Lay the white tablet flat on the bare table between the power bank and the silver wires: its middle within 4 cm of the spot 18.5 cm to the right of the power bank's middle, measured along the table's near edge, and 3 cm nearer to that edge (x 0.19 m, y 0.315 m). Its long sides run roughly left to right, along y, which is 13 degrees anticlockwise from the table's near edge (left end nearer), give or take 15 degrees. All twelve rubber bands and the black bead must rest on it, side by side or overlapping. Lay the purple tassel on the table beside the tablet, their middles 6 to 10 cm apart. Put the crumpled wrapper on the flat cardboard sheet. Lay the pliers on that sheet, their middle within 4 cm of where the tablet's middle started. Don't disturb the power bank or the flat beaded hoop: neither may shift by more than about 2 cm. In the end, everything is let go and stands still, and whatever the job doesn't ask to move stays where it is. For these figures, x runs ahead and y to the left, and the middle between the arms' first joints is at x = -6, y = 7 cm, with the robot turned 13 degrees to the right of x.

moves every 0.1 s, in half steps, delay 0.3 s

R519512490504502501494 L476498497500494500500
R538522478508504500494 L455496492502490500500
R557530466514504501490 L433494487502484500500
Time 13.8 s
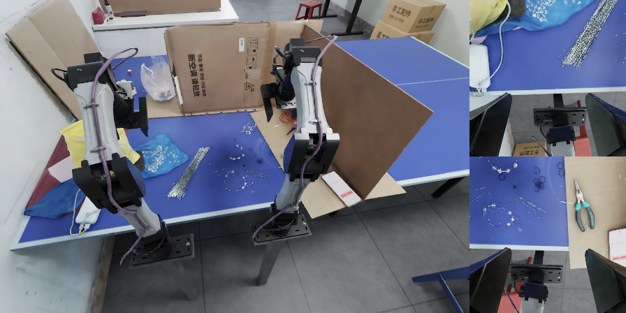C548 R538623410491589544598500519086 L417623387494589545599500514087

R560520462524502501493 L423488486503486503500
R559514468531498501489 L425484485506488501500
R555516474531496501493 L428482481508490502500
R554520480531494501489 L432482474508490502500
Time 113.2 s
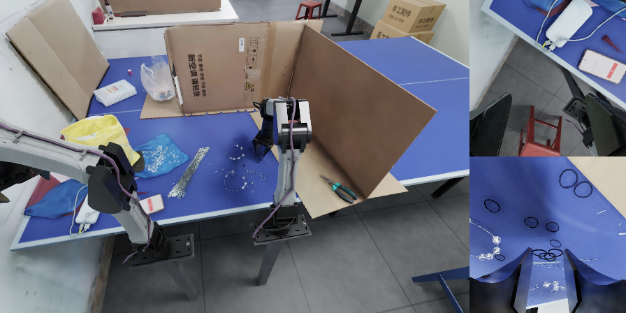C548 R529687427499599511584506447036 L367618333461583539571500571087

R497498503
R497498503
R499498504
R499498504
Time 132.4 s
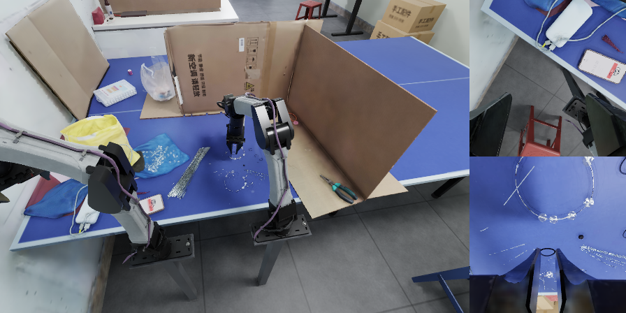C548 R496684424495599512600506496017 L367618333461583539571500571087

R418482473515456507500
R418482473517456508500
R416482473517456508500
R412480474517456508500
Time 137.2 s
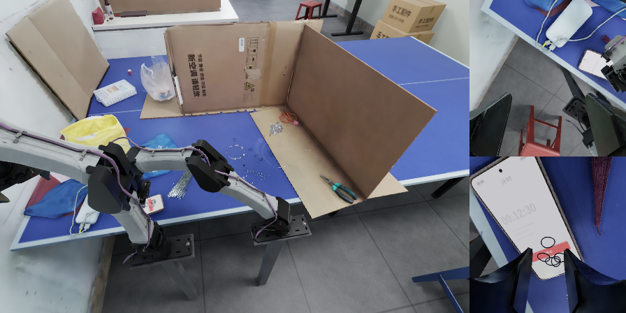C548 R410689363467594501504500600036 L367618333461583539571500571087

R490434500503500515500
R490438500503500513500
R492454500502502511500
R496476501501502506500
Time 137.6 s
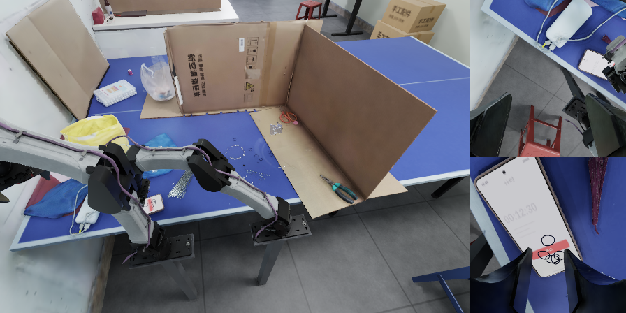C548 R409687363465594502503500600036 L367618333461583539571500571087

R498494502
R500504502
R500506502
R500506500
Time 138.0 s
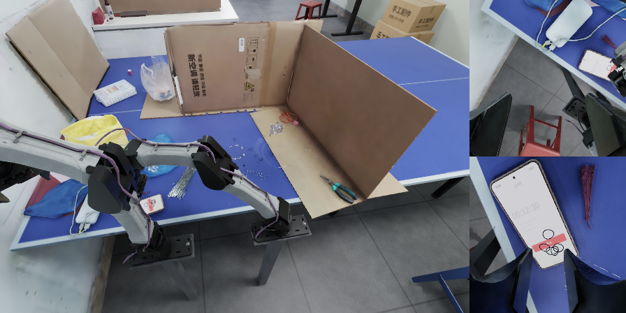C548 R408680362460591502503499600036 L367618333461583539571500571087

R500506502
R500506500
R502506500
R502506500
R502506500
R502506500
R505506513500502498500
R514508548501512496500
R528508603501524496500
R551510663499540496500
R581512720499556496500
R613514752499566494500
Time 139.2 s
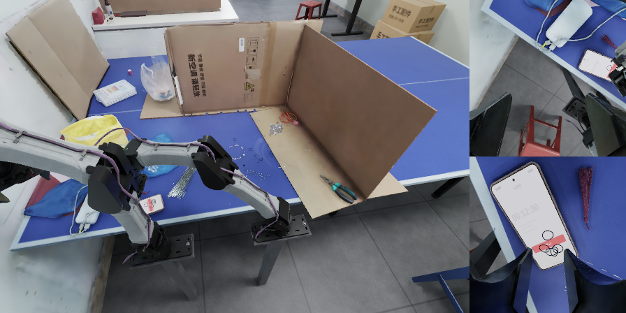C548 R408679364459591503505499600036 L367618333461583539571500571087

R642518756497572493500
R671516749497576493500
R623516660497552493500
R643518648498552491500
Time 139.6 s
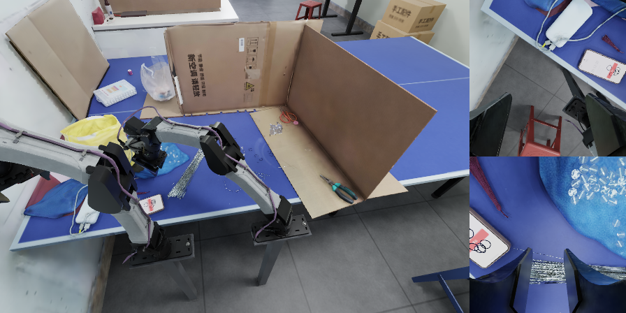C548 R421680399462591514535500594036 L367618333461583539571500571087

R668522645496556491500
R710524659494564492500
R670522619494552492500
R680524603492552492500
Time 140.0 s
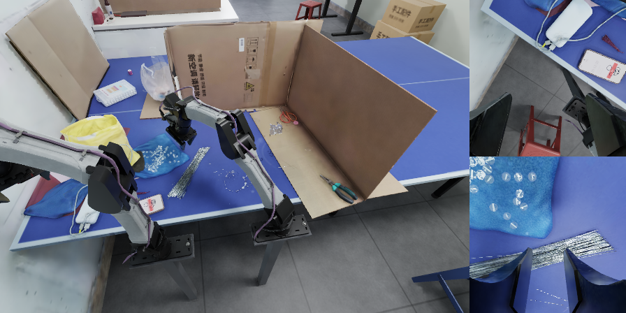C548 R444680432469591526564501576036 L367618333461583539571500571087

R665526575492546492500
R662528562490544491500
R655528550490540491500
R620530532490530491500
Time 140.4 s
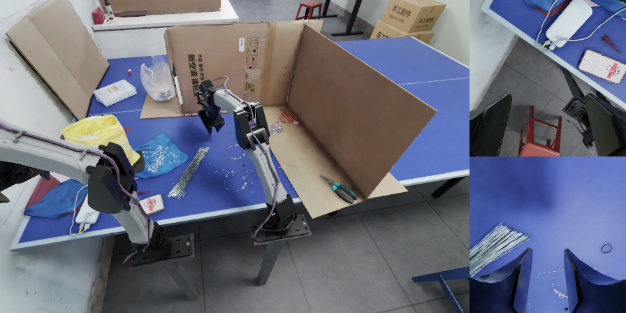C548 R474680455478591534585501552036 L367618333461583539571500571087

R564530507490516491500
R521528490490506491500
R504528484489500493500
R506528485489500493500
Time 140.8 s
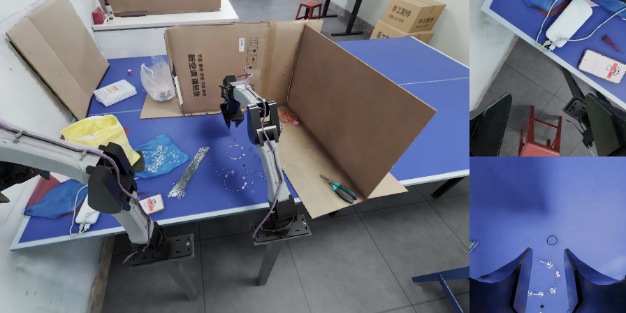C548 R496680465485592537594502534036 L367618333461583539571500571087

R509528488489500493500
R509528488490500491500
R509528490491500494500
R507522495493500494500
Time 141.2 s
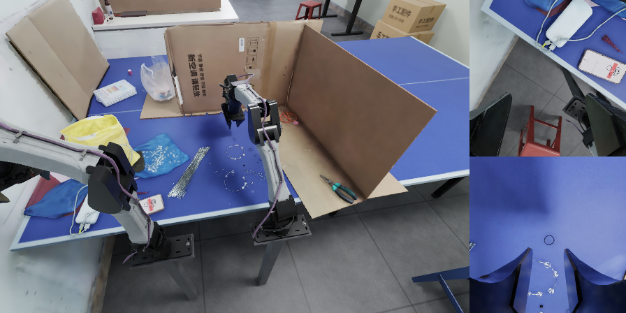C548 R496680465485592537594502533036 L367618333461583539571500571087

R504512499
hold
R501494504
R499494504
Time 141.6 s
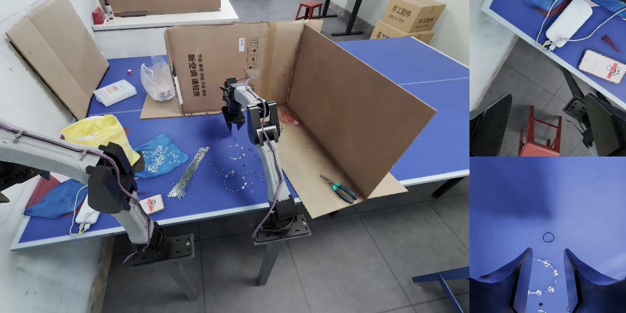C548 R497684463488594532595501533036 L367618333461583539571500571087

R499496504
hold
hold
R498528498494500499500
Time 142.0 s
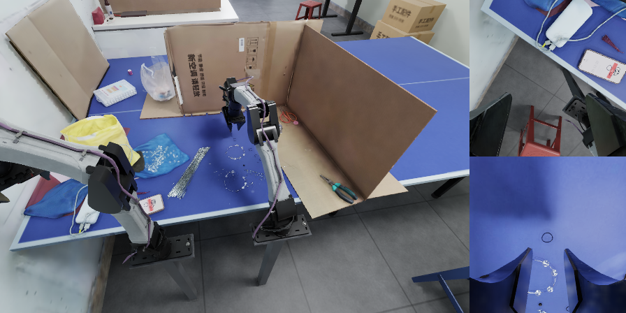C548 R497684464488594533595500532036 L367618333461583539571500571087

R495558493489500495500
R498570491487500495500
R499570485485500494500
R500548490490500498500
R502534492492502498500
R501524494
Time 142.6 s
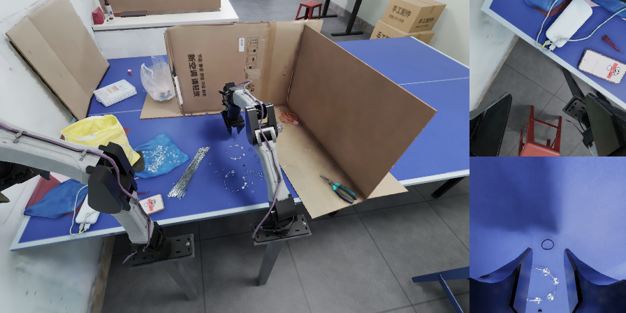C548 R497691463490596528594500533036 L367618333461583539571500571087

R501522494
R501516496
R501514496
R501514496496500499495
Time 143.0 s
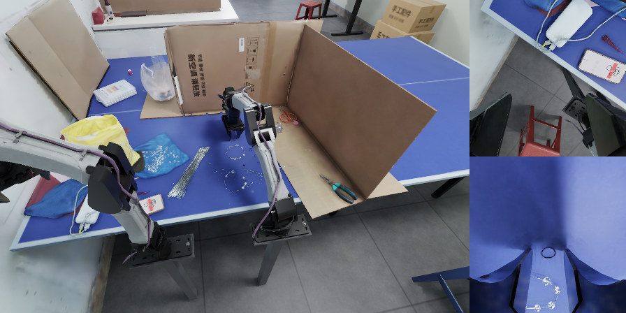C548 R497696462491597524594500533036 L367618333461583539571500571087

R501514496496500499495
R501514496498502500492
R501512496498502500492
R501512496498500500492
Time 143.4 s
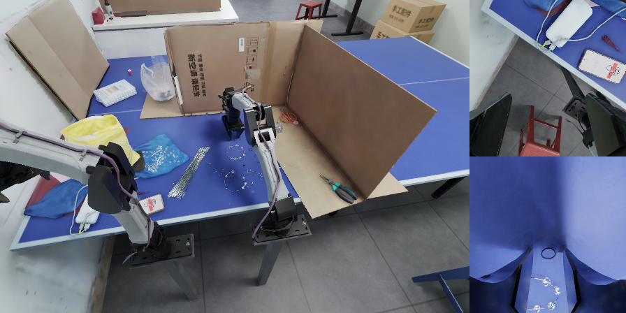C548 R497696462492597524594500533033 L367618333461583539571500571087

R501512496498500500492
R501510496498500500492
R499510496498500500492
R499510494498500502492
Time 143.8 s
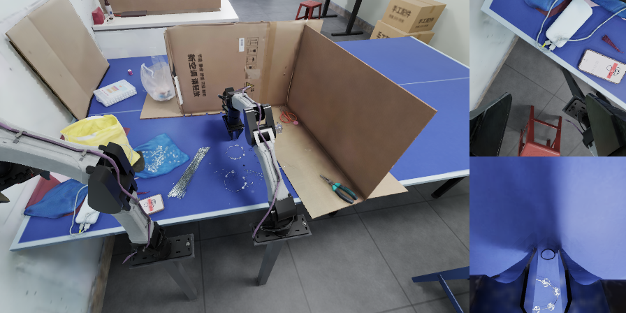C548 R497696462492597524594500533022 L367618333461583539571500571087

R497510493496500501493
R497510493496500501495
R497510493498500502495
R497500495500500502506
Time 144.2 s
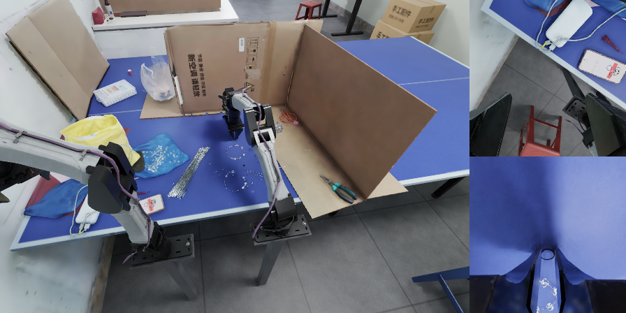C548 R498696462493597525595499533016 L367618333461583539571500571087

R497492497
R496476501503500503500
R495458505507500504500
R494430509513500507500
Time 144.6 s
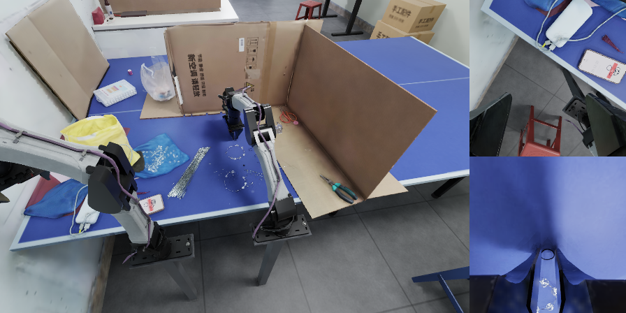C548 R498696462493597525595499533016 L367618333461583539571500571087

R493402513521500509500
R493404513519500508500
R493404515519500508500
R492410519519500508500
R492416519519500508500
R492416519519500508500
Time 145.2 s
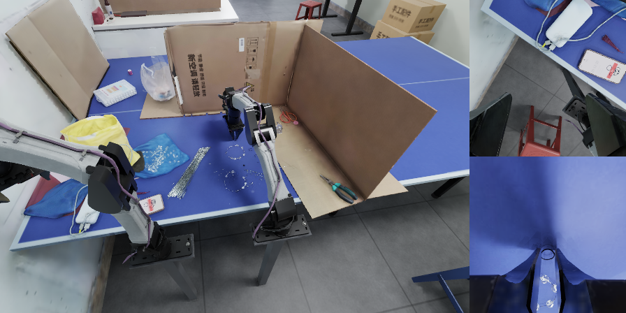C548 R498695462493597525595499533016 L367618333461583539571500571087

R492416517519500508500
R492424517517500508500
R493442513513500507500
R494470507507500504500
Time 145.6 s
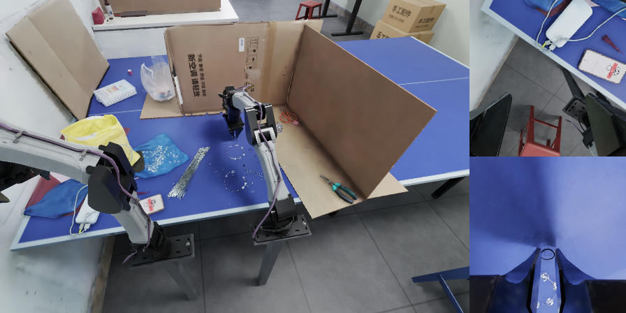C548 R498693462492596527595499532016 L367618333461583539571500571087

R495492505
R497502503
R497502503
R497502503
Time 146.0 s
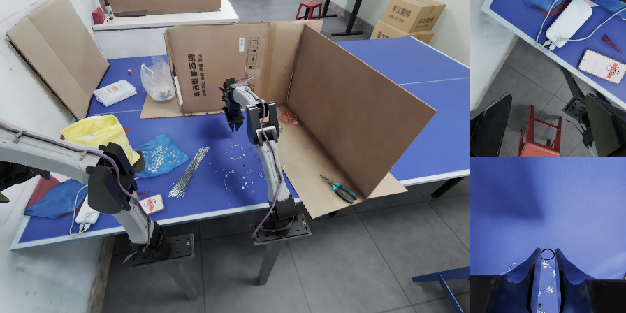C548 R497684464490594533595499532016 L367618333461583539571500571087

R497502503
R498504502
R500506500
R500508500
R500508500
R500508500
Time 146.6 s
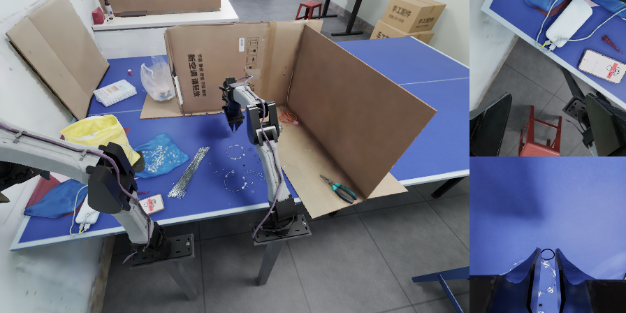C548 R497683464489594534595499532016 L367618333461583539571500571087

R486504489498496500500
R472500479500490500500
R449494462500484500500
R436490446502478500500
R432478439504476501500
R433466442507476504500
R436466446507476504500
R440474447506476501500
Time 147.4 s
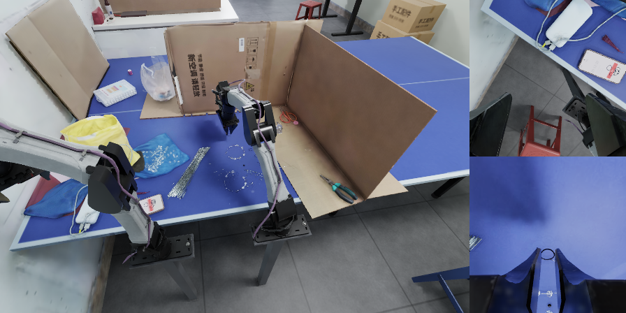C548 R488685458487594531592500539016 L367618333461583539571500571087

R443486444504474499500
R444492438502474498500
R445492434502474498500
R445488436504474501500
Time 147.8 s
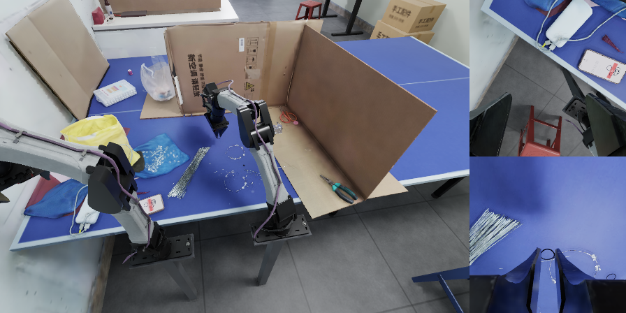C548 R476681449481593532587500550016 L367618333461583539571500571087

R445486436504474501500
R447486436504474501500
R449488437504476501500
R449492435502476498500
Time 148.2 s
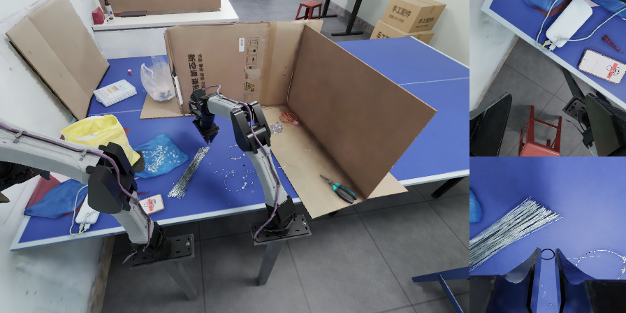C548 R465682438478593529579500561016 L367618333461583539571500571087

R452492433502476498500
R452492433502474498500
R454492432502474498500
R456490432502476500500
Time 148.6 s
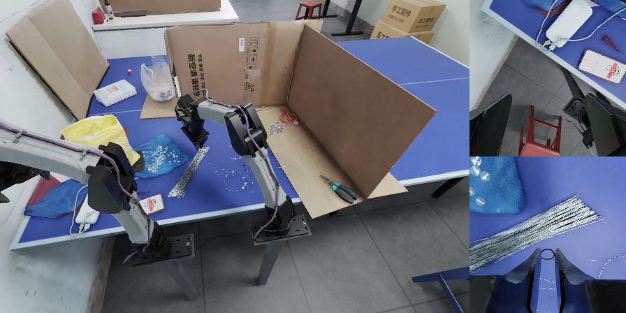C548 R455681428474593526571500570016 L367618333461583539571500571087

R456490430502476500500
R457490429502476500500
R457490429502474500500
R459490429502474498500
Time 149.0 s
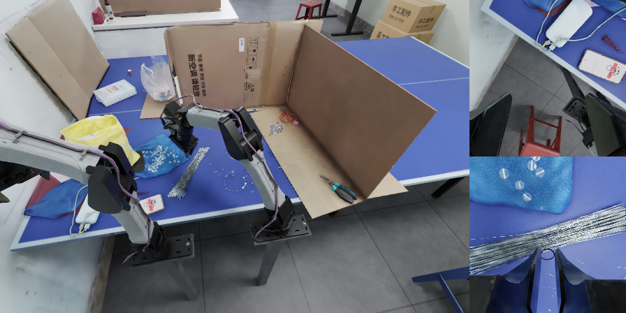C548 R445682417471593523562500579016 L367618333461583539571500571087

R459490429502474498500
R458490431502476498500
R458490431502476500500
R456492432502476498500
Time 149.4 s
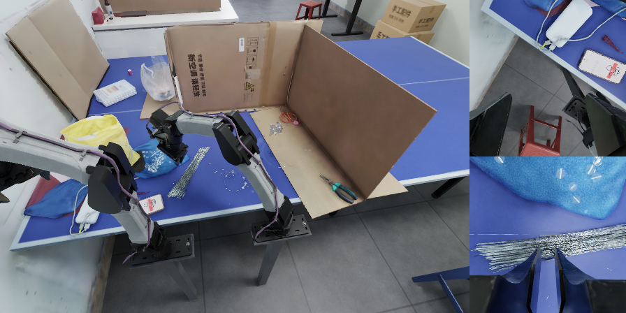C548 R436682405468593519551500586016 L367618333461583539571500571087

R458496433502476498500
R458500431501474496500
R465514428500474492500
R469524427498474489500
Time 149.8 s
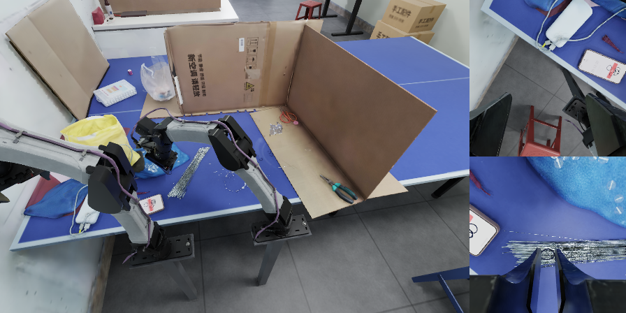C548 R427679393464592516540500592016 L367618333461583539571500571087

R474538426497474485500
R476542425498474483500
R477544423498474483500
R479544423498474483500
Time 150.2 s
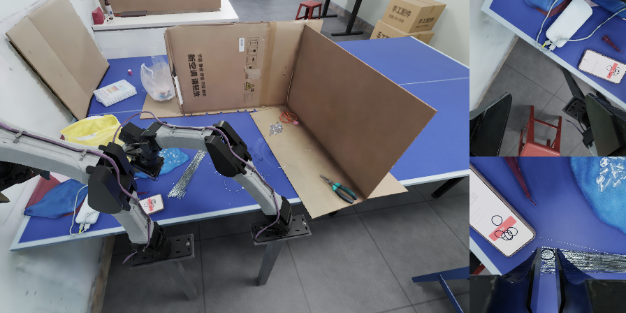C548 R418676381458590513528499596016 L367618333461583539571500571087

R483550424498476481500
R484556427498476481500
R497566442497480477500
R506570456497484477500
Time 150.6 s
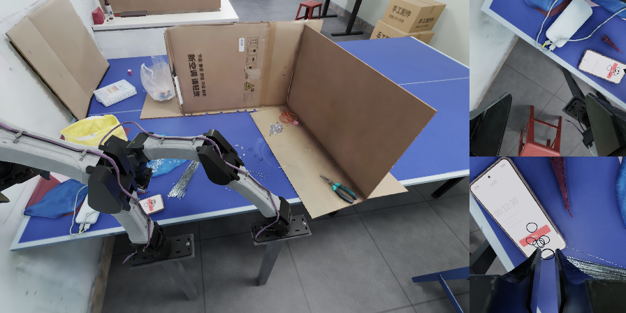C548 R411677368458591507515499599016 L367618333461583539571500571087

R519570480497490477500
R526566494499494477500
R526558502499494479500
R524554501500496482500
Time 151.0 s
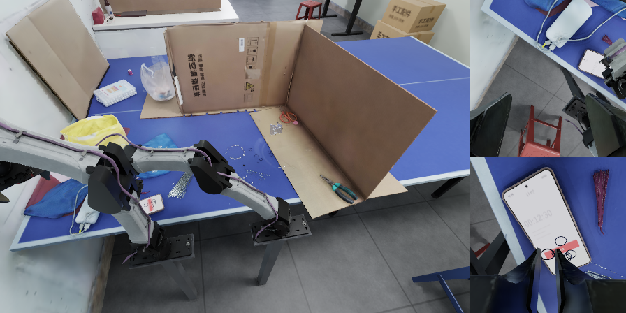C548 R406682358461592503506500600016 L367618333461583539571500571087

R522546503500496484500
R522542503499496485500
R520540503499496485514
R520540503499496485510
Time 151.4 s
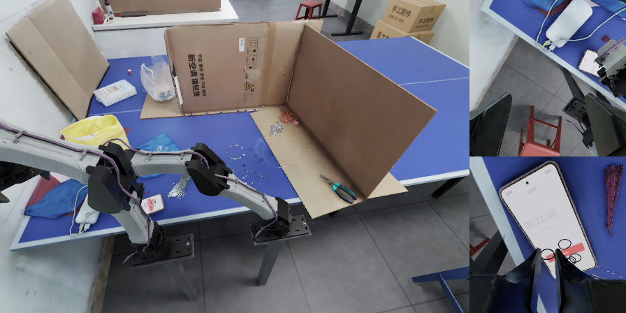C548 R407686357465594502506500600016 L367618333461583539571500571087

R520540503499496485506
R522538503499496485500
R520532503501496488500
R514518503500498492500
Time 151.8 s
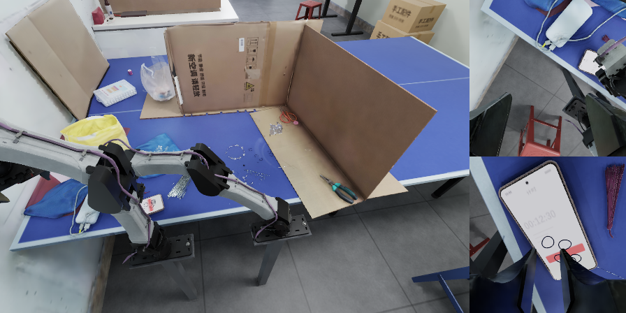C548 R407687357465594502505500600027 L367618333461583539571500571087

R510506502
R503488503500500500500
R498470502501500504500
R491442502501500513540
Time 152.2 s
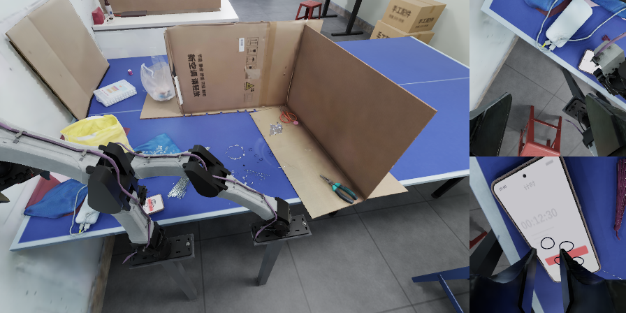C548 R409691357470595501503500600026 L367618333461583539571500571087

R485414501504500519540
R485416503504502519527
R487418503504502519505
R487422503502502519500
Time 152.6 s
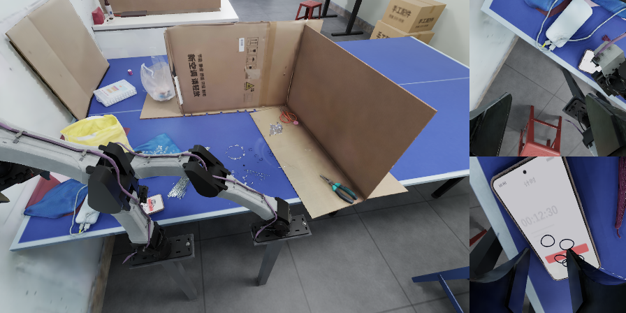C548 R410691357471596501503500600054 L367618333461583539571500571087

R489428504502502517500
R489434502503502515500
R489438502503502515500
R489442502503502515500
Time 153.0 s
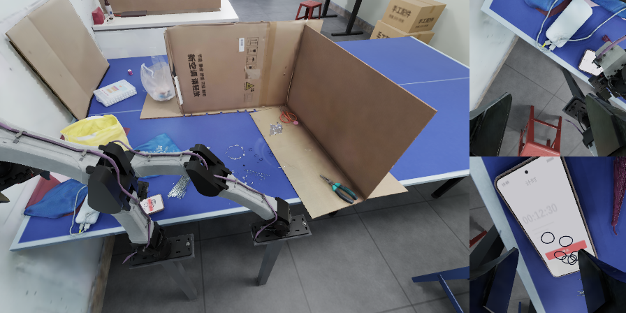C548 R409688357469595501503500600069 L367618333461583539571500571087

R493456505502502511500
R495480503501502506500
R498504502
R498516500
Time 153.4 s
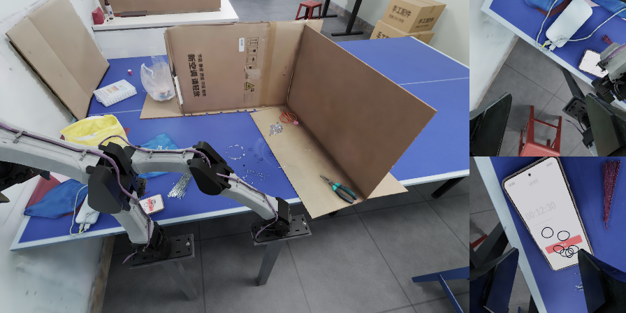C548 R408681357464593502503499600069 L367618333461583539571500571087

R500516500
R500516500
R500514500
R498510500
R498508502
